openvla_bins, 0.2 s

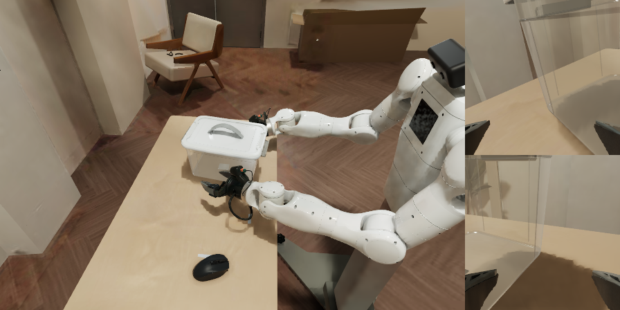R -6 -69 1210, -96 30 -1, -20 -64 74, 83. L -71 87 1013, -75 -22 62, 65 -33 68, 83. Camera 835, 0 -77 -64

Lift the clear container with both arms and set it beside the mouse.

128 129 129 128 128 127 255 128 129 128 128 128 128 255
